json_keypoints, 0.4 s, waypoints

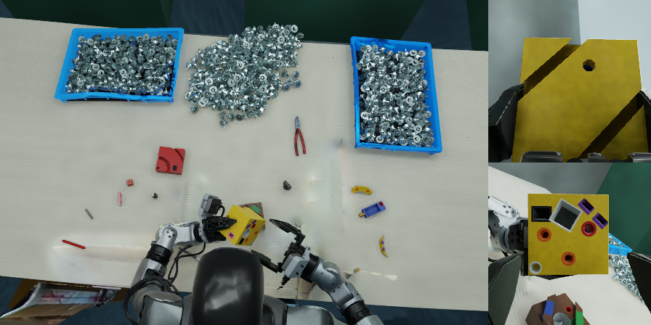R 184 -55 168, 45 89 6, 81 -44 40, 81. L 214 2 163, 16 -81 56, -12 55 83, 72. Camera 42 -8 1158, 31 1 -95, 7 -100 1
{"right": {"points": [130.1, -161.5, 160.3, 143.4, -32.6, 147.4, 224.9, -76.6, 187.8]}, "left": {"points": [195.1, 99.4, 95.7, 208.6, 27.5, 201.4, 219.4, -23.3, 125.5]}}

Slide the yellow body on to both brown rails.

{"right": {"points": [134.4, -157.2, 152.9, 145.0, -27.9, 139.9, 227.9, -70.7, 180.7]}, "left": {"points": [195.4, 97.3, 98.5, 209.9, 15.8, 189.2, 216.3, -13.4, 147.3]}}
